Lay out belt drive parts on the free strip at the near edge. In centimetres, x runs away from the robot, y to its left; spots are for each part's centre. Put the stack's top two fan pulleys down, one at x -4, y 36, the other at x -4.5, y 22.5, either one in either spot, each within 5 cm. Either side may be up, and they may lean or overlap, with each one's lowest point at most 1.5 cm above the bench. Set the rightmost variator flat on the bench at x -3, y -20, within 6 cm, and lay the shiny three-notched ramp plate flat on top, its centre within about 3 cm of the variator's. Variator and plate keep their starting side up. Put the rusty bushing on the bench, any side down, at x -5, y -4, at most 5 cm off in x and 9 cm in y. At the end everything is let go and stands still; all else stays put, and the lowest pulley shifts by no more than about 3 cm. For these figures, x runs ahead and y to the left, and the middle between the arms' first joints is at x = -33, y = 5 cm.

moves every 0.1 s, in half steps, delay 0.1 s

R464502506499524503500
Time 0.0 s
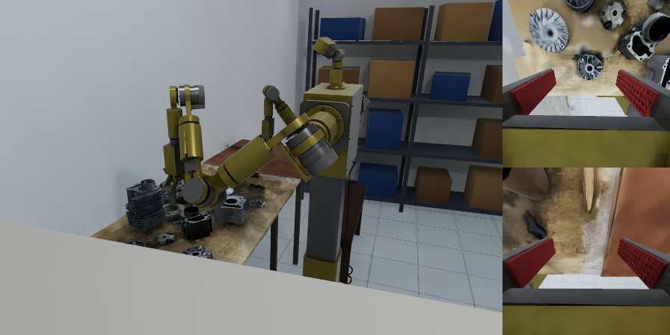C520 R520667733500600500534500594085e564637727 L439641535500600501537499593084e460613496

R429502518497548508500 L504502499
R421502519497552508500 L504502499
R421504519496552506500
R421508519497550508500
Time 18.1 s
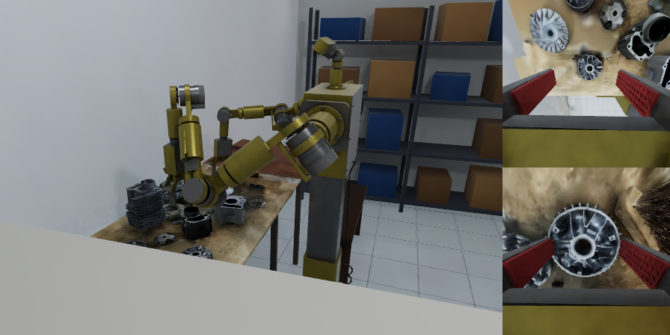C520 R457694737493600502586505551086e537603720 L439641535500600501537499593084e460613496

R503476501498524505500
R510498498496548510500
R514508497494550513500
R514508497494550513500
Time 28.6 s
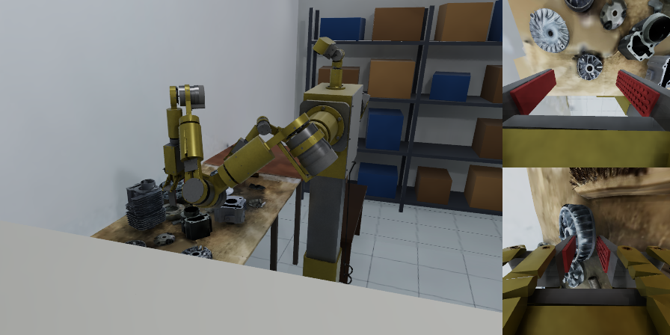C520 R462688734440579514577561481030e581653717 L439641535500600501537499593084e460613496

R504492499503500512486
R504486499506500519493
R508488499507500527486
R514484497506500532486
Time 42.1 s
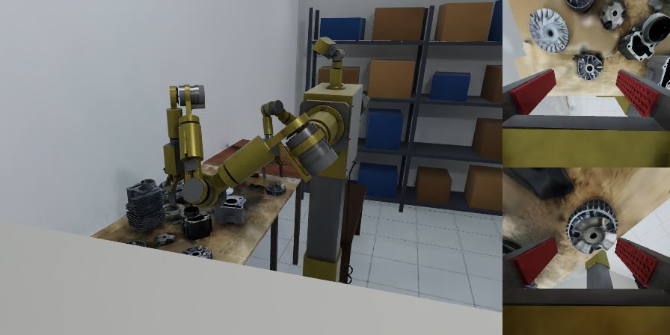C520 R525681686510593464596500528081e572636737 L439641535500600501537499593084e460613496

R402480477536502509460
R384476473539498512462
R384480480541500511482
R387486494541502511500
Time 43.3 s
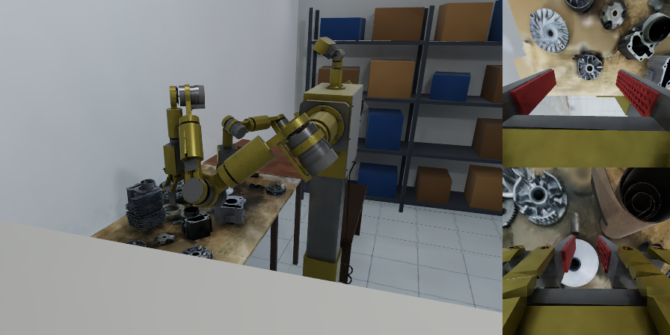C520 R459681697490587548597498523032e533611698 L439641535500600501537499593084e460613496

R496502495
hold
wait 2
R496526512511500500500
R491550525520500503500
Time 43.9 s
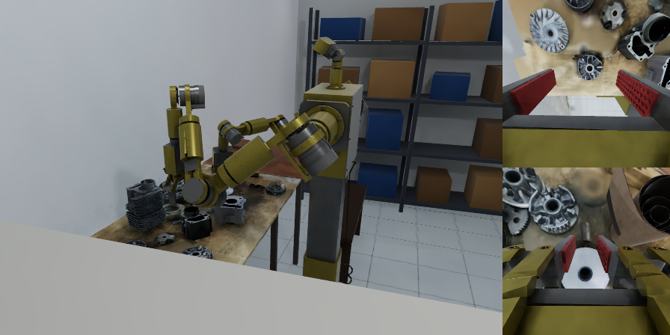C520 R458684698490585552597498523032e532611690 L439641535500600501537499593084e460613496

R494544524514500503500
R498532516506498500500e509520485
R499526513e509518490
R500524511
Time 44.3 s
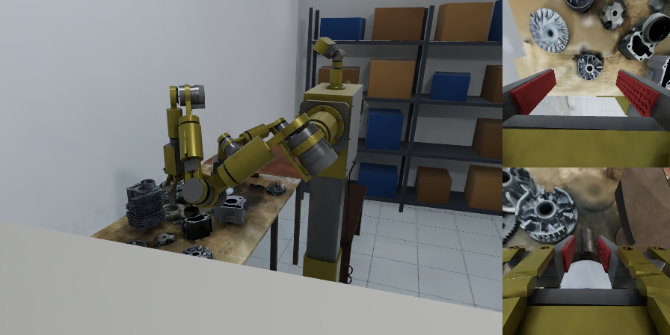C520 R457692701489581558597497523032e533613687 L439641535500600501537499593084e460613496

R498522512
R499520513
R500510506
hold
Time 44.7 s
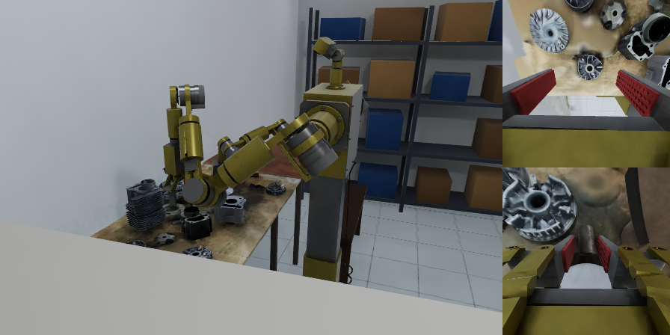C520 R457695703488581558597497523032e534614686 L439641535500600501537499593084e460613496

hold
hold
R498500501500500500478
R498500501500500500478
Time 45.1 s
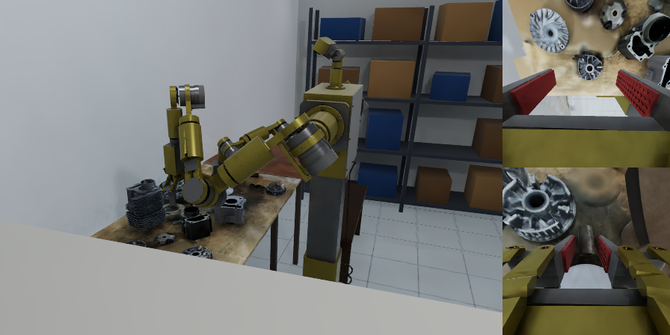C520 R457696703489581558597497523026e534614686 L439641535500600501537499593084e460613496

R500500500500500500485
R500500500500500500487
R500500500500500500487
R500500500501500502487
hold
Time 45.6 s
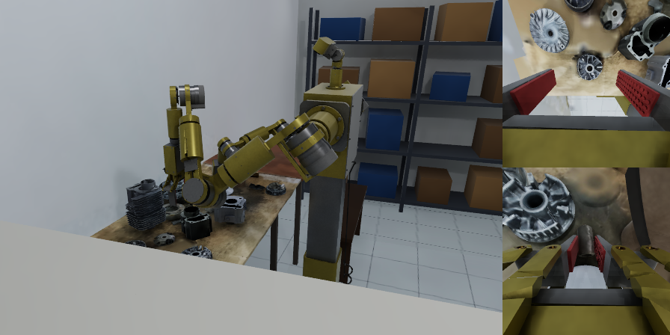C520 R456695703488581557597498524024e534614686 L439641535500600501537499593084e460613496

hold
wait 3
R503466486
R506434472
R527436448492490497490
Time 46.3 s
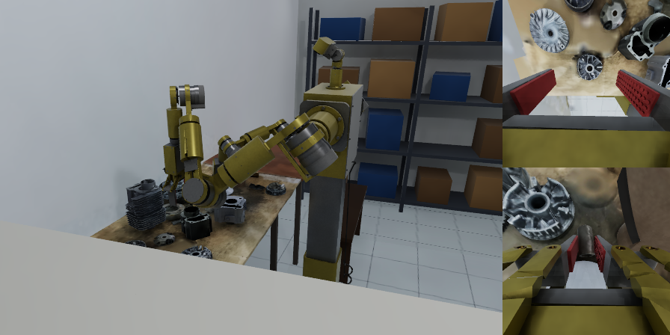C520 R458689701488580558597497523024e535616688 L439641535500600501537499593084e460613496

R548450427487478494490
R560466413483472494490e536568514
R572476411482470492490e540572499
R581490411480470493490
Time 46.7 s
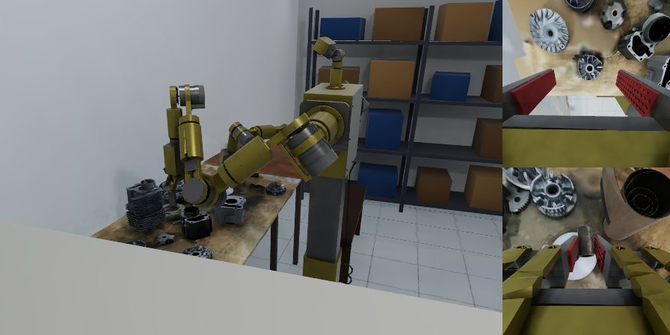C520 R468680685483586548592496539024e539623691 L439641535500600501537499593084e460613496

R584496414480468493490
R592508424479468491490
R596512427480466493490
R599516430482468492490e557562486
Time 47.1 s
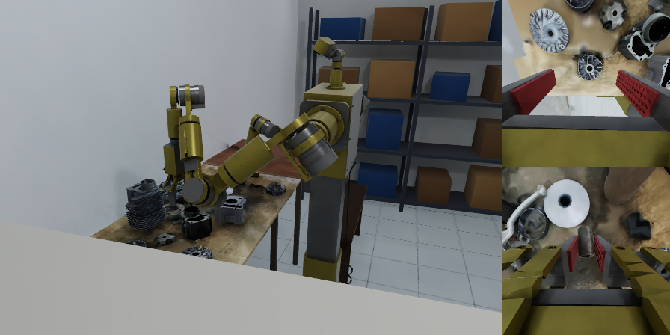C520 R490679666479594527577500563024e549637690 L439641535500600501537499593084e460613496

R600520432481468490490e563564475
R597524431482470492490
R594524434484474493490
R577534445490488496490
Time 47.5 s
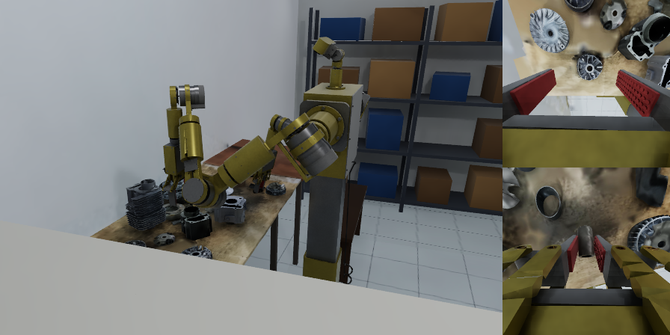C520 R511684653480597511560504580024e565650681 L439641535500600501537499593084e460613496

R560542456495500498490
R537540474
R517536489
R506520498
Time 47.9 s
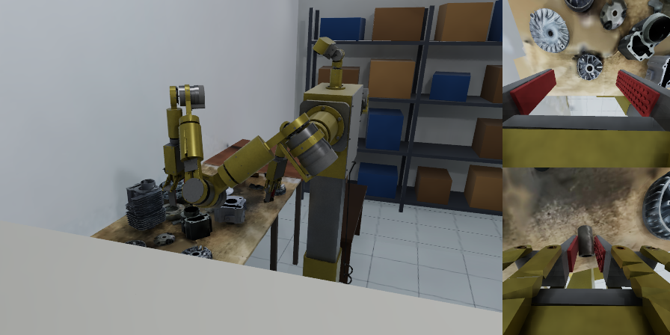C520 R518691647481598508560505580024e582657666 L439641535500600501537499593084e460613496

R503504501
hold
hold
R500498500500500500517
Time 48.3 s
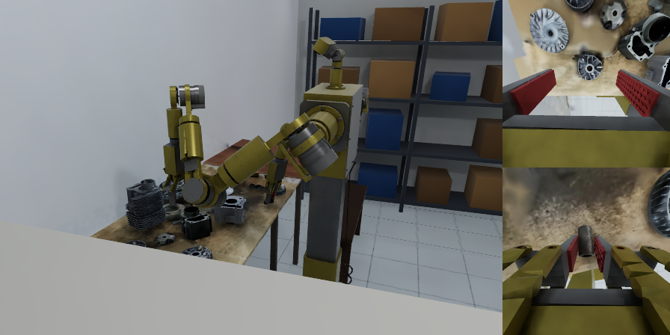C520 R519692647481598508560505580024e583657666 L439641535500600501537499593084e460613496

R500496500500500500517
R498472501500500500515
R496450501500500500505
R491428506496500495500
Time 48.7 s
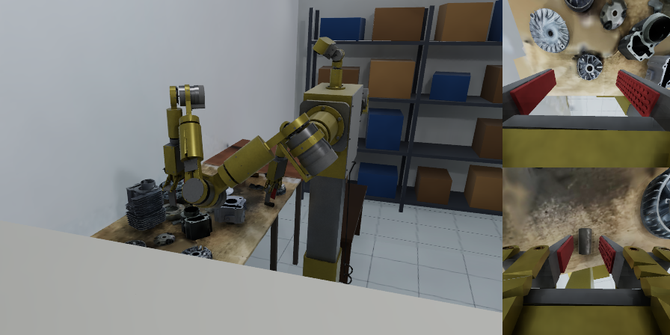C520 R519687647483598508560504580039e577655668 L439641535500600501537499593084e460613496

R489412511494498490500
R489446509496498495500
R490486506
R500500500
